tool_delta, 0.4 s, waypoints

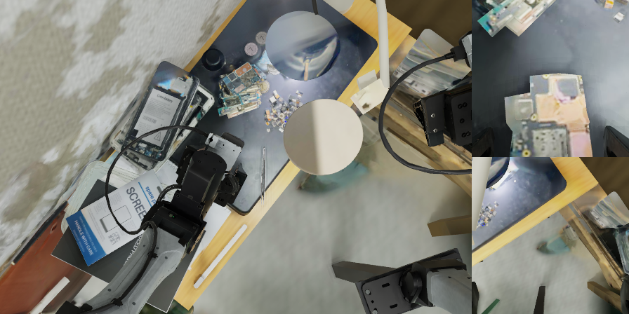R 302 649 203, -14 87 46, 95 -1 31, 98. L -31 928 165, 26 75 61, 89 6 -45, 76. Camera 960, 0 98 18, 100 0 0

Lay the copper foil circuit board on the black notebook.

R459478509496509503485 L493504504500497500460
